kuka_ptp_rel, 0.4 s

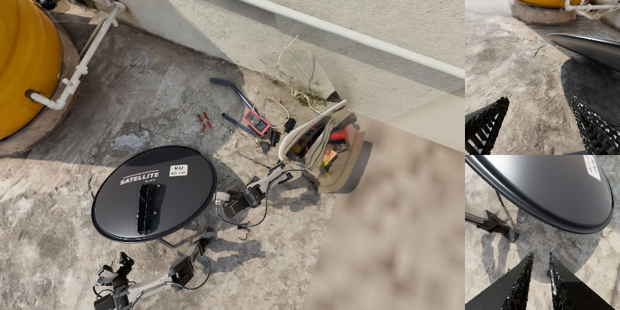R joints 76 49 77 -83 16 38, 83 -74 287, 39 46 -80, 58 -79 -17, 26. L joints 63 91 94 -60 50 47, 278 497 297, 83 -4 -55, -1 -100 4, 94. Camera 95 -166 1301, 12 -12 -99, -74 -68 0

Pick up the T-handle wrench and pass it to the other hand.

R: PTP_REL {A1 -31.07, A2 -1.69, A3 0.00, A4 0.19, A5 -11.75, A6 -22.15}
R: GRIP(25.9)
